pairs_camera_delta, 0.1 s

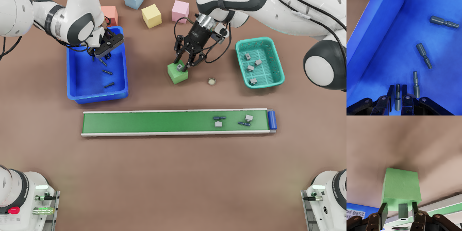R 29 -194 1094, -49 71 50, 69 67 -27, 41. L -275 -250 1173, 1 35 94, -77 61 -22, 13. Camera 1038, -2 -34 -94

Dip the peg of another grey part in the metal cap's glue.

R: position x=+4 y=+4 z=-5 rotation rx=+0.5 ry=+0.1 rz=+0.4 grip=-40 | L: position x=+1 y=+0 z=+3 rotation rx=+0.4 ry=-0.3 rz=-1.2 grip=+1
